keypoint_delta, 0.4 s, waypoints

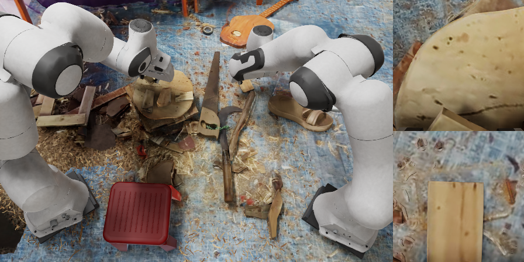R 240 1050 777, 0 100 0, 93 0 37, 73. L -178 963 713, -4 100 2, 96 4 -28, 48. Camera 1115, 1 90 45, 100 -1 0

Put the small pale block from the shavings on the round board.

R500500500495501498504501501 L498501498494500500506500497
